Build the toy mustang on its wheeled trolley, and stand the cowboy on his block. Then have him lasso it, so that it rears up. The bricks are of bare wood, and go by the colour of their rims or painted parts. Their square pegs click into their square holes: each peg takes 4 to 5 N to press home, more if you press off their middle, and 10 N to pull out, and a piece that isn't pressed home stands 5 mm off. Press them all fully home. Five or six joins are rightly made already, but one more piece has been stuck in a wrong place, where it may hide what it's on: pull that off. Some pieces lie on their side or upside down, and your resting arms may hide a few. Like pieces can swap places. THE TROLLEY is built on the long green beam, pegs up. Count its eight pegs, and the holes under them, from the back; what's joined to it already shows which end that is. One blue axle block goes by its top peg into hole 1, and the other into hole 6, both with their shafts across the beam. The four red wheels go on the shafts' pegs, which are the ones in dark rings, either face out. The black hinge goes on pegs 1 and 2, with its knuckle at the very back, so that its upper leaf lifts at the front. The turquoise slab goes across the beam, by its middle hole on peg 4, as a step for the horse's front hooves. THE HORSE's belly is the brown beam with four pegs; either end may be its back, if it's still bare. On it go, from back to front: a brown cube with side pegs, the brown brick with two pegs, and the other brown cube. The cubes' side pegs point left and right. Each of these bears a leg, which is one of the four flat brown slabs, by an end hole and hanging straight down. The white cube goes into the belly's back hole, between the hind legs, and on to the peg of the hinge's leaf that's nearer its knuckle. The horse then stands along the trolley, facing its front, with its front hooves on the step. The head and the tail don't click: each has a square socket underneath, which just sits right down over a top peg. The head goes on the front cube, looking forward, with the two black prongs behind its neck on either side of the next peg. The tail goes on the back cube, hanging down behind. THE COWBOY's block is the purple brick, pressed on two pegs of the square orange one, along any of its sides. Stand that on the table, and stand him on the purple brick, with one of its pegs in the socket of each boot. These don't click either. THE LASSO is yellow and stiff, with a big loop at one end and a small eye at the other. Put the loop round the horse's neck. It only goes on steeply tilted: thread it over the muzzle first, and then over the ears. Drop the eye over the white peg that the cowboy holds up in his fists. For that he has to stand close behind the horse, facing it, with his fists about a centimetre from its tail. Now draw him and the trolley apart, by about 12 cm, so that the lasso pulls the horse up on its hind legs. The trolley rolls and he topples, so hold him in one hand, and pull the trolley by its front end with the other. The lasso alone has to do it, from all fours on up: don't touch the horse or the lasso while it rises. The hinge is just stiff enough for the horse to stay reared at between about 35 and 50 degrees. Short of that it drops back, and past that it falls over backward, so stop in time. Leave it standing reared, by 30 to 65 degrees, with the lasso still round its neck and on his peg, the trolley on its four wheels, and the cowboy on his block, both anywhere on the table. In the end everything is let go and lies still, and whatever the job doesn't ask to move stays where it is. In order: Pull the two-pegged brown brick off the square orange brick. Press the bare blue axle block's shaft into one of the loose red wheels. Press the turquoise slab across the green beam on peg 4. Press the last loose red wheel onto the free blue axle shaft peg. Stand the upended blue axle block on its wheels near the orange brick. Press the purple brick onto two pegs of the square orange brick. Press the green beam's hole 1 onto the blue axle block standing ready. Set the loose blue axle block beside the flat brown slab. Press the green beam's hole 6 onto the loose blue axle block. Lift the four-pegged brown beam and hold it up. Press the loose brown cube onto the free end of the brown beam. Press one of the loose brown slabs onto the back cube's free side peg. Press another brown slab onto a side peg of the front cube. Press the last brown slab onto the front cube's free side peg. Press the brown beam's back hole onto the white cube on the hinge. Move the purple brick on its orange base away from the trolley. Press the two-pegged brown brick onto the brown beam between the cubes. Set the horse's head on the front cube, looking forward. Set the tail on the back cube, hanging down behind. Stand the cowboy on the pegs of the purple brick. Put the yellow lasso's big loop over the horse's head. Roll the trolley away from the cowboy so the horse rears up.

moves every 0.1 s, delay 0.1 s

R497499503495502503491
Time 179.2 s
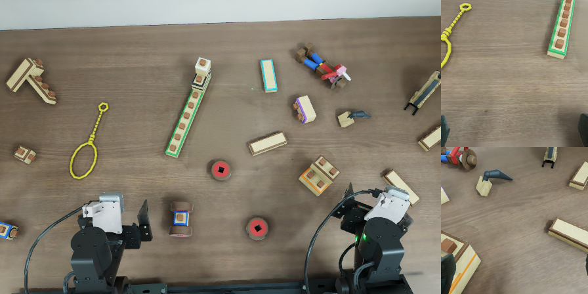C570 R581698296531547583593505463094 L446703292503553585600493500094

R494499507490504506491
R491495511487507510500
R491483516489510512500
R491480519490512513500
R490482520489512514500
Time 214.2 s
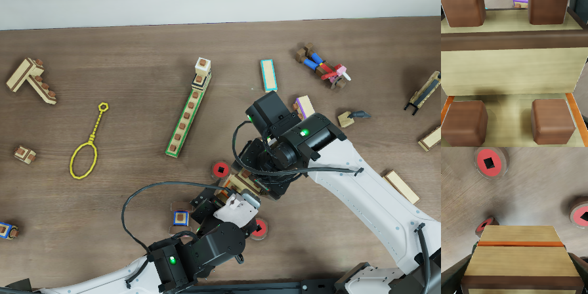C570 R513687301463593494577527443063 L506697297538550578578529444084

R499497500 L506490505503500498500
R499497500 L505491504
R499497500 L504491504
R499497500 L503491503
R499498500 L503491503
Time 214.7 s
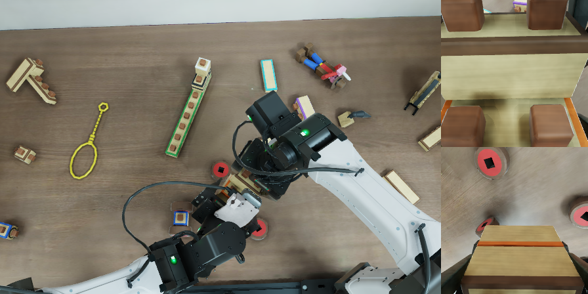C570 R513687301463593494577527443063 L507697298538550578578528444084

R499498500 L503491503
L503491503
L503491503
L503491503
L503491503
L503491503
L503493503
L501495502
L500498501
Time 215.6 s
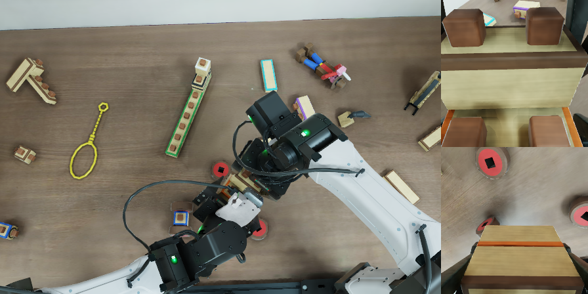C570 R513686301463593494577527443063 L508695298539548579578529444084

hold
hold
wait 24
L502495501
L504491501
L503492500
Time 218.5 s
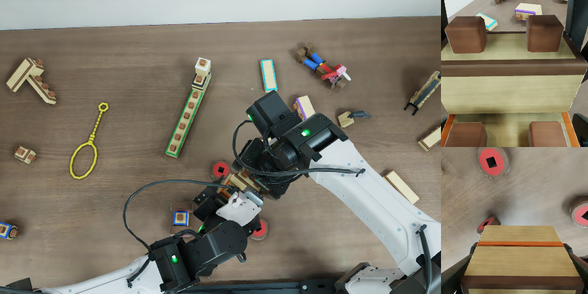C570 R513686301463593495577528443063 L508694298539547579578529445084

L501496500
hold
hold
hold
hold
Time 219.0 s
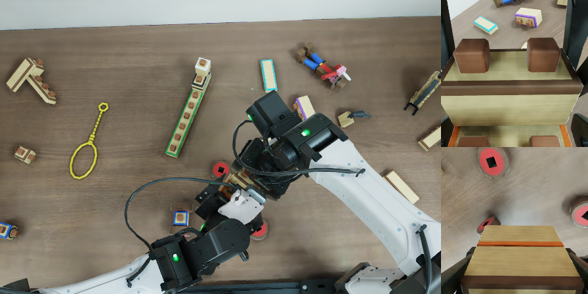C570 R513686301463593495577528443063 L509692299539547579578529445084

hold
hold
hold
L500500499500500500460
L500500499500500500460
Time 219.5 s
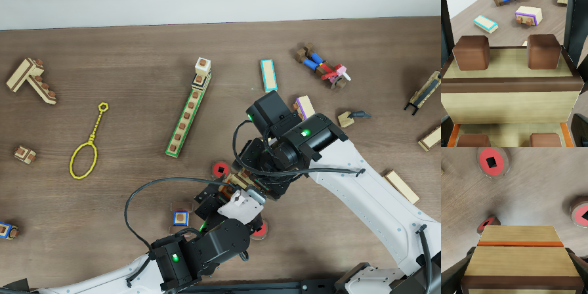C570 R513686301463593495577528443063 L509692299538548579578529445063

L500500500500500500460
L500500500500500500460
L500500500500500500460
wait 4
R500496501501500500490 L496507499499500503490
R500493502502501500490 L494513498498500505490
R501490503503501501490 L492517497497500506490
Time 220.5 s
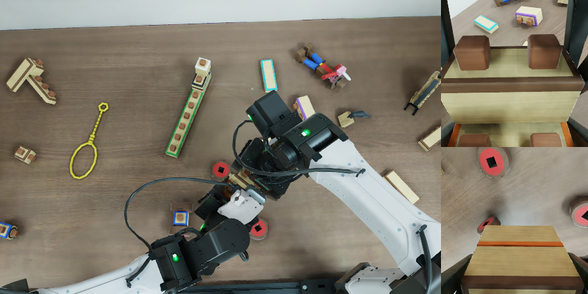C570 R513686301463593495577528443063 L509692299538548579578529445063

R501489504503501501490 L490521496496500507490
R501488504503501501490 L489524495496500508490
R500487504504501502490 L488527494495500509490
R500486505504501502490 L487531494495500510490
R500485505505501502490 L486533493495500511490
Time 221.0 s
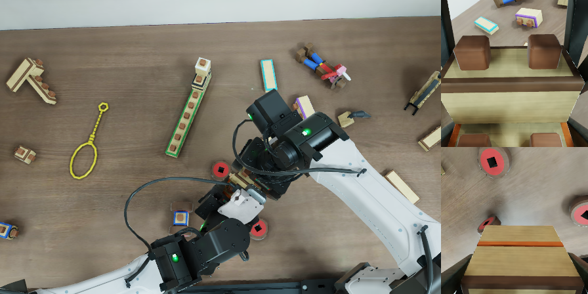C570 R513685301463593495577528443063 L509691299538547579578529445063

R500483505505501502490 L485535493494500512490
R500483505505501503490 L484536493494500512490
R500484505505501503490 L484536492494500512490
R500484505505501503490 L484537492494500512490
R500484505505501503490 L484537492494500512490
R500485505505501503490 L484537492494500512490
R500485505505501503490 L484537492494500512490
R500485505505501503490 L484537492494500512490
R500484505505501503490 L484537492494500512490
R500484505505501503490 L484537493494500512490
R499485505504501503490 L484537492494500512490
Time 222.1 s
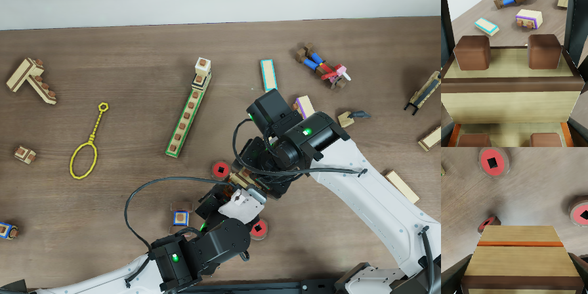C570 R513685301463593495577528443063 L509691299539547579578529445063

R499486505504501503490 L484538492494500512490
R499486505504501503490 L484538492493500512490
R499486504504501503490 L483538492493500512490
R499486504504501503490 L484538492493500512490
R503464506508501499490 L484539492493500512490
R507442508513501496490 L484538492493500512490
R506433509516501496490 L481543492493500514490
R504436509517501497490 L475557490491499518490
R502443505515501498490 L471570488489500522490
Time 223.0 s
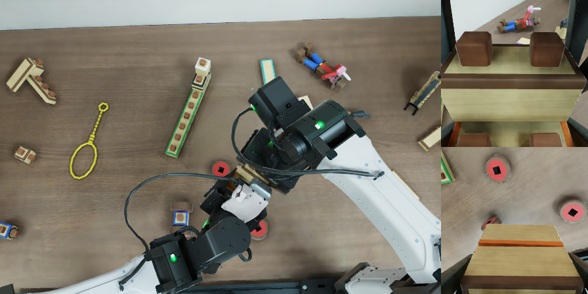C570 R516672302471596502579525444063 L513679300544537582581523446063

R499444505514500499490 L467581487487499525490
R498444504514500501490 L464591487485499528490
R498442503515499502490 L463599487484499530490
R498450502514499504490 L461607486483499533490
R497458502513499507490 L460614485481499535490
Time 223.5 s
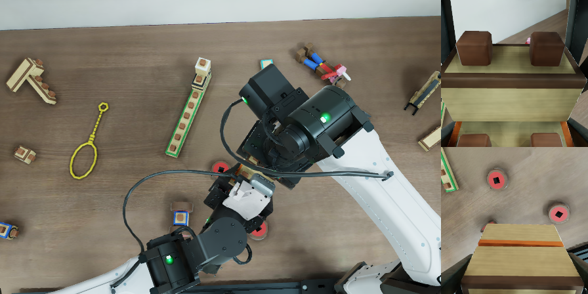C570 R518661302482598507582519445063 L515669301548526584583516447063

R497464501512499508490 L459619485481499537490
R497465501511499508490 L459620485480499537490
R497465501511499508490 L459620485480499537490
R497465501511499508490 L459620484480499537490
R497466501511499508490 L459620484480499538490
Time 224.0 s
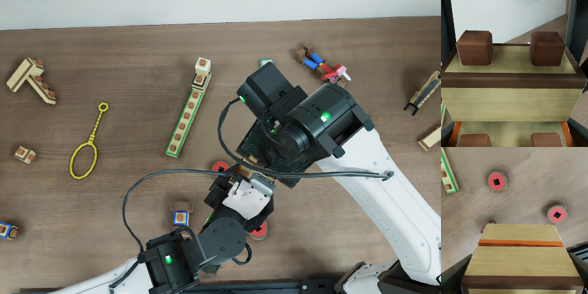C570 R518660302483598508582518446063 L516667301548525584583516447063

R497466501511499508490 L459620484480499538490
R499466503511501507490 L459620485481499538490
R501466505512502506490 L459620485481499537490
R501467506512503505490 L459621484481499538490
R500468508512504505490 L459621484481499538490
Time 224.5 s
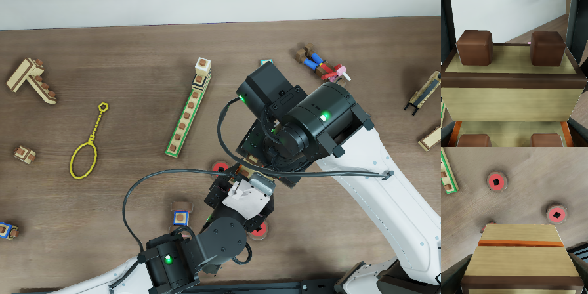C570 R518660302484598508582518446063 L516667301548525584584515447063

R500468508512504506490 L459621484481499538490
R499467509512503506490 L459621484481500539490
R500472510512504505490 L463611485483500535490
R503497506504503499490 L490532494495501508490
R501513508498503495490 L500505499
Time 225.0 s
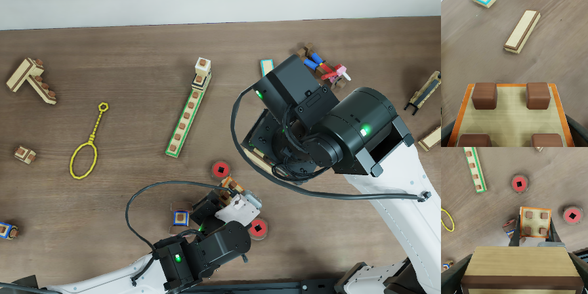C570 R518647302474594520579533448063 L505699297532555577575535444063

R501515508498503494490 L498507499
R500515508498503494490 L498507499
R500515508498503494490 L498507498
R500515508498503494490 L498507498
R500515508498503494490 L498507498
R500515508498503494490 L498507498
R500514507498502495490 L497507498
R500511505498501496490 L497507498
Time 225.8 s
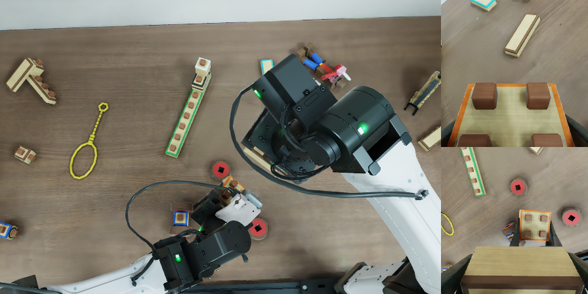C570 R518649303477595521579531447063 L505699297532555577575535444063

R500508502 L498507498
R500507501 L498507498
R500507500 L497507498
R500507500 L497507498
R500507500 L497507498
R500507500 L498507498
R500507500 L498507498
R500506500 L497508498
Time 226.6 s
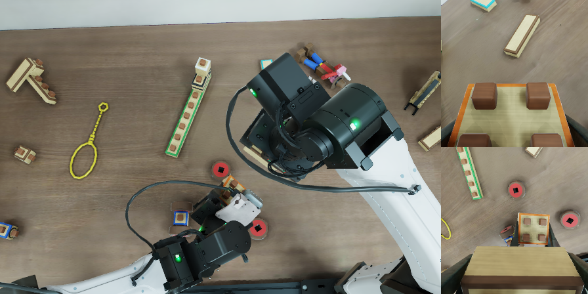C570 R518650304479596520579529446063 L505699297532555577575535444063

R500504500 L497508498
R500502500 L497508498
L497508498
L497508498
L497508498
L497508498
R499503502505500505490 L497508498
R498503504511500510490 L497507498
R500511508509498507490 L498505499
